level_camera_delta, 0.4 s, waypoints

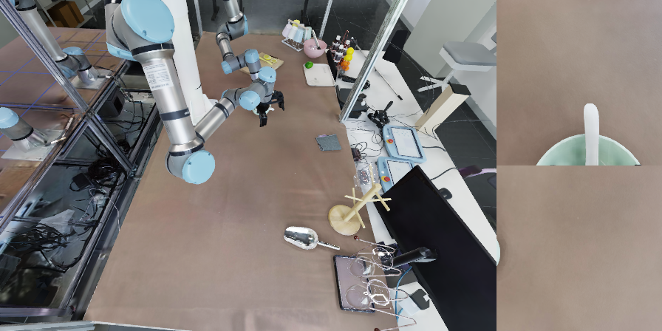R 73 810 874, -4 98 17, 17 18 -97, 87. L 118 910 1142, 31 93 -19, -51 0 -86, 72. Camera 1005, 1 82 57, 100 -1 0

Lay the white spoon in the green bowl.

R500500500500500500501 L501497500500500500515
